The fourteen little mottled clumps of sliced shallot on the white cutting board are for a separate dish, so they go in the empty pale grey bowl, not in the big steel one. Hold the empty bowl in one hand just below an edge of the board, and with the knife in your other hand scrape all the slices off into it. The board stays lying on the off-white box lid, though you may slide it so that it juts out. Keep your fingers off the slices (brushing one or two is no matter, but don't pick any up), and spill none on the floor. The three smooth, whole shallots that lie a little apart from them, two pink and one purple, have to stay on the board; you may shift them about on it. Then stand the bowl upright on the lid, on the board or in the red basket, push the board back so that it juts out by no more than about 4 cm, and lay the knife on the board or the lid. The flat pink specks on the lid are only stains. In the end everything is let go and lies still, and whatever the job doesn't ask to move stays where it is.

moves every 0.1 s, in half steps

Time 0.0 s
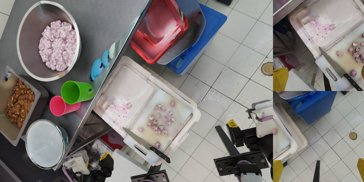C608 R543640217483588544594502533094 L414639171485587547594499533094

R493508504500506500500 L494498500506490494500
R485516510499514499500 L486494500512478487500
R469532509496516499494 L474492495517466480495
R459542508493516499494 L466490492521458478495
R455550507490516499492 L463488490522456477493
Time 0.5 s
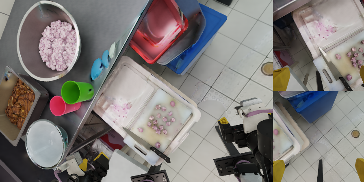C608 R537645217484590542595503530088 L409639168483586547587490548089

R452550507490516499495 L464488491522456477500
R452552507490516499494 L463486490524456478494
R451550505490514499500 L463486490524454478500
R453550505489514497494 L462486491524454478495
R451552505489514497495 L462484491525454480500
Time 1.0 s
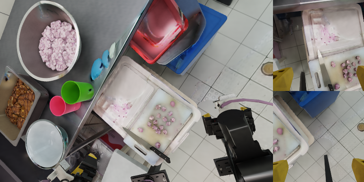C608 R525655217487593534596504526079 L401639164480584550567474570081

R451552503489514497493 L460486490524454481494
R449554501489514497495 L460486490522454480500
R450552500489512497494 L459488488522454480494
R452554501489512497500 L457488490522454480500
R450554500487512496494 L453488491522454480495
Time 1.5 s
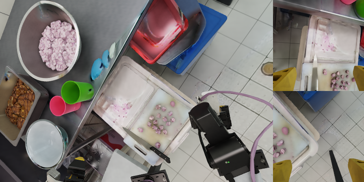C608 R514666217489596526597505522070 L394638160474582551539461583073

R450556500487512496495 L453488491522454480500
R449556498487512496493 L453486491522454480494
R452554498487512496495 L452480490524452481500
R452552495487512496494 L452478490525452482494
R450552497487510496500 L450478488524452484500
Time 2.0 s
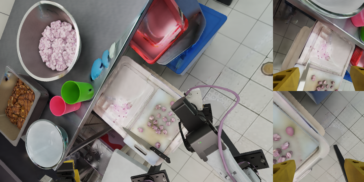C608 R504676216492598518598505518061 L387638157471582550510451586065

R448550497486510497494 L450480488522452483495
R445546497486510497495 L450480488522452483500
R443542498487510499493 L450480488522452483494
R443540496487510499500 L453482486522452483500
R445542494484510499494 L452482484522452483494
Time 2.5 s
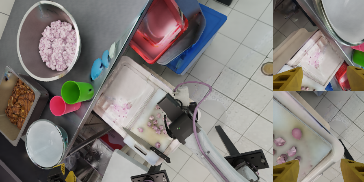C608 R493689216496600509599503513051 L378638153466581547475443579056

R448540494486508497500 L454482484521454484500
R462528494487506499500 L464484491517464488500
R469522492490506499495 L470486494515470490500
R474518492490506499500 L473486494513472493500
R473518494491504497500 L472486492511474494500
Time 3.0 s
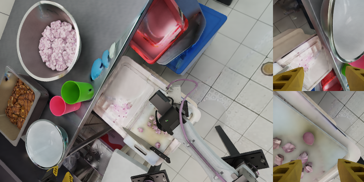C608 R485695216496600504599503510044 L373637150463581546455441567053

R477520492490504496500 L473486494511478494500
R486514492493502496500 L479488493508482497500
R490510493493502496500 L480488495506486500494
R491506495494500497500 L483488495506490500494
R487510496496500496500 L480488495504492501500
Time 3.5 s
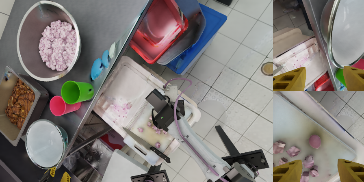C608 R482698216497600502600503509044 L370636150462580545448441561048

R487512493494498494500 L477488495504492501500
R487514493494498494500 L479490496504492501500
R493510496494500494500 L484490496504494501500
R500504494496500496500 L489490497503494503500
R501500493496500496500 L490490499
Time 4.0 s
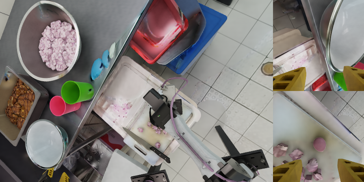C608 R480700216497600501599502510044 L368636149461580545446441559048

R504500493496500496500 L492490500
R503500491496500496500 L492490500
R503500491496500496500 L492490500
R504500493496500496500 L492490500
R504502493496500496500 L493492499
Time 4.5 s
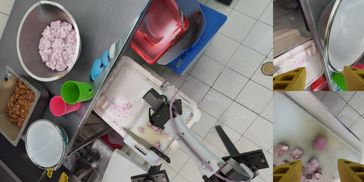C608 R479700216498600501599502510044 L368635149460580545445440558048

R506502494 L494494500
R504502496 L496498499
hold
hold
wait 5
R492510506503486503500 L485506505501500501500
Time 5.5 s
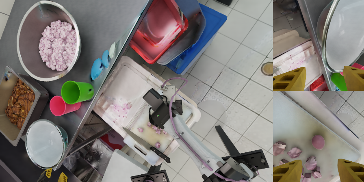C608 R480700215499600499600501510044 L367635149459579545446439558048

R486522512506474506500 L468510511503500506500
R483538515506468506500 L457524517503498506500
R488554513503466503500 L452536521502498504500
R494564506501474501500 L457552525
R497564503500482500500 L462558531
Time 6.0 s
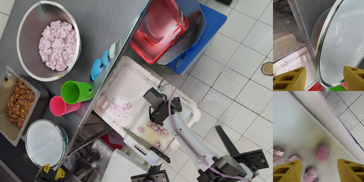C608 R478705217498600501597502523044 L360638151456578546447437556048

R504552498499490499500 L478560529498502496500
R506542497499494499500 L491554530497504494500
R506528497 L499536521498504496500
R506518497 L503524514
R501512501500498500470 L504514510500502497460
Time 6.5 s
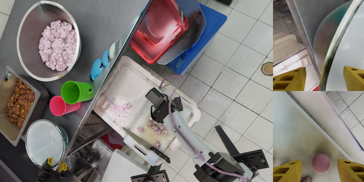C608 R479712216499600499597501525044 L357646154458579545445439557048

R503512500500498500470 L506512508500502497460
R503512500500498500484 L507512510500502497472
R504512498500498500494 L509512508500502497493
R504510498499498499494 L507512507500502497493
R504510498499498499494 L510512504498502496493
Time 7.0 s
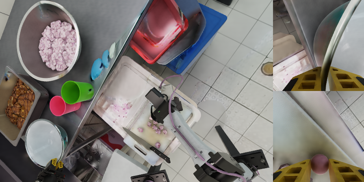C608 R479712216499600500597501526021 L356647155457578545446438556008

R504510498499498499504 L510510501
R504508498 L511510500
R511492491496500496500 L510510498
R519474485494502492500 L510510498
R508456480496504493500 L515506495497502492493
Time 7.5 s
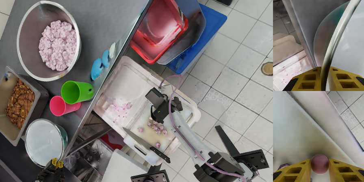C608 R479712216499600499596501527021 L356647155457578545446437557008

R499440472497506494500 L521502492496502490493
R475438457500508500500 L522490491494502489493
R448440447506510506500 L522476491496502490493
R439446436507510507500 L518468493497502492493
R438446432506510508500 L508462494
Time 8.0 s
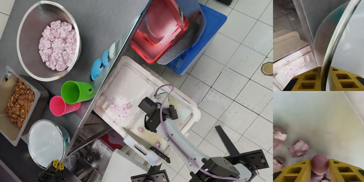C608 R474710205503600496596498527021 L360645154462582543442443558008

R452446454506510508500 L500464497500502503493
R457446456506510508500 L500462497503502508493
R454448450504510507500 L501458499505504513493
R462452458504510507500 L500458497506504514493
R456454447504508507500 L508458494506504514493
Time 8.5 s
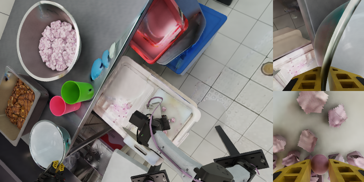C608 R467709194503600497596498527021 L361645154464583543441445559008

R453460442504508504500 L520456491506506514493
R461460454504510504500 L520456491507504515493
R455464449503508503500 L524458490507504515493
R459474444501510501500 L524460490507504515493
R468480455501510499500 L515460493507506515493
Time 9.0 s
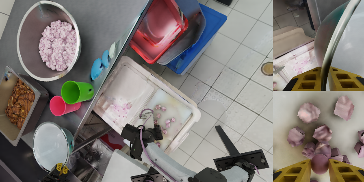C608 R458706182500600498596500526021 L367644152466584542441446560008

R462482450501508501500 L517460491507506515493
R454482447501506501500 L517460491509506517493
R459482458503506503500 L515460493509504517493
R457492461503504506500 L521462492509506517493
R461504468502504507500 L521462492507506515493
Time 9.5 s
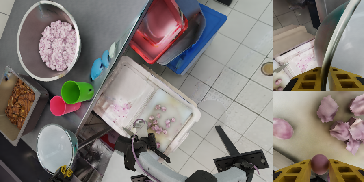C608 R450707172500600499596500528021 L372644150466584543442446561008

R466518481502504507500 L527462489509506517493
R470528494503502508500 L529462489509506514493
R486524497502502504500 L531462488509506514493
R500520500501504499500 L528462488509506514493
R503510500 L528464488510506515493
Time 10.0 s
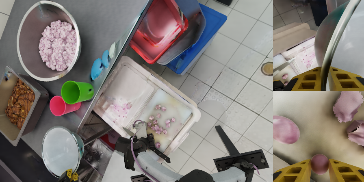C608 R448712170498600499596502528021 L380644147468585543443447563008

R503508500 L528464488510506515493
R503508500500504497518 L528462488512506517493
R503508500501504499518 L525456491512506520493
R503508500501504499513 L522456494513506521493
L521456495513506521493
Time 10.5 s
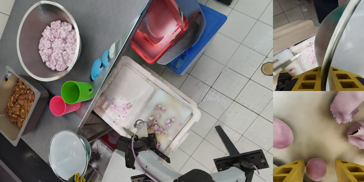C608 R449714170500600499596500527038 L388645144470585543444448564008

R501472499500500500500 L520460502513508521493
R507454496498500496500 L519462509515510522493
R500426500496500507500 L523472522515516522493
R487402507496500521500 L526476531515518522493
R492388517495502534500 L528480540515522522493
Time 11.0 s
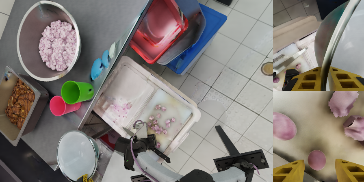C608 R449711169500600497596500527038 L396647143472585544446448566008

R495368526494504544500 L525478543516522524493
R499388527497504538500 L506468534518516525493
R499394530495504540505 L504468537519516526493
R505404527494504538505 L505470541520518525493
R506422520494502533500 L502470541519516524493
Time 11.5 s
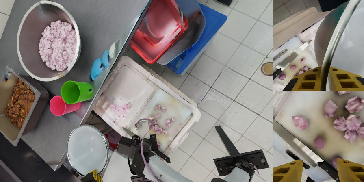C608 R451694174480598494596520520043 L406652147477585547456448573008

R508408524495502537500 L504474545519520524493
R506396528497502541500 L501480554523524525493
R506410520497500535500 L497476550522520524493
R506402525498502537500 L498482554522524524493
R505398527497502538500 L501484562525528523493
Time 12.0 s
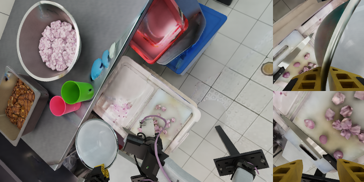C608 R454682179465593492592536514043 L411659152484585550465447578008

R505418518498500531500 L494478555525524523493
R499408527498502531500 L500482558526526522493
R495404528498502531500 L500482564527528523493
R492416523499500527500 L499476559526524522493
R489404529501500528500 L498476557526522519493
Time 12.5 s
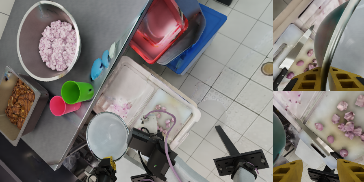C608 R455674185455589490589546507043 L416666158491585552477447582008

R488402524502498530500 L491470555526520519493
R486402523502498530500 L494476555526520519493
R491412521502500527500 L494474552526520516493
R495422517503498523500 L494472547524516515493
R495430514506498520500 L490468543523512514493
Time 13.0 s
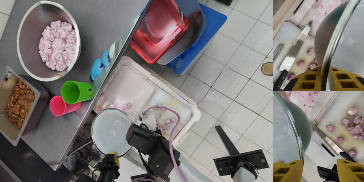C608 R453665189447584491584554504043 L419671161495584554485446583008

R495434514506498520500 L490466540521510512493
R495438514507498518500 L488468538520510511493
R495440514507500518500 L490470537520510511493
R493438516507500518500 L491470536520508511493
R493440516507500518500 L491470536520508511493
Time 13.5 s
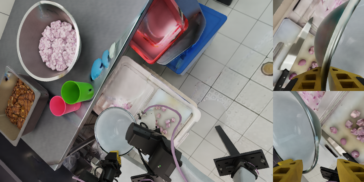C608 R452662191444582492582557504043 L421673162498585553487448584008

R495442514509498517500 L487466534521508512493
R496450510507498515500 L482462533523506511493
R496454507506498514500 L481460534523504511493
R497456506506498514500 L481458534523504511493
R497456506506498514500 L482458533523504511493
R497456506506498514500 L482458533523504511493
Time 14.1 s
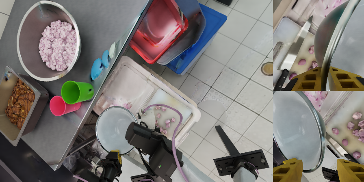C608 R452661192442581493581558504043 L421673163499584554488447584008

R497456506507498513500 L482460530521504512493
R497460503506496511500 L485464524517504511493
R497470500506496508500 L488468519513502510493
R500486497 L492474512510500507493
R501500499 L493484504506500506493
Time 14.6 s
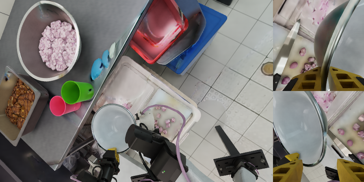C608 R451655193438578494578562507043 L420669167497580560492440579008

R500506500 L497494500
R500508500
R500508500
R500508500
R500508500
R500508500
R500508500
R500508500
R500508500
R487514505501502501500
R478520509502504504500
